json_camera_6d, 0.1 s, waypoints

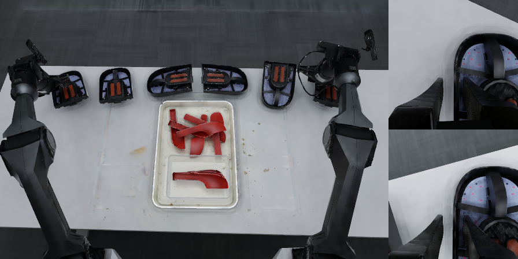R 426 -174 976, 8 10 99, 96 26 -11, 25. L -504 -142 976, -18 7 98, 91 -36 19, 25. Camera 856, -2 -43 -90
{"right": {"position": [0.426, -0.174, 0.976], "rotation": [0.264, -0.962, 0.072, 0.961, 0.256, -0.107], "gripper": 0.025}, "left": {"position": [-0.504, -0.142, 0.976], "rotation": [-0.363, -0.932, -0.002, 0.914, -0.357, 0.194], "gripper": 0.025}}

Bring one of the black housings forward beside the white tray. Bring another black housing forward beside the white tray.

{"right": {"position": [0.427, -0.175, 0.976], "rotation": [0.261, -0.963, 0.067, 0.962, 0.253, -0.105], "gripper": 0.000}, "left": {"position": [-0.504, -0.143, 0.976], "rotation": [-0.361, -0.933, -0.005, 0.915, -0.355, 0.193], "gripper": 0.000}}
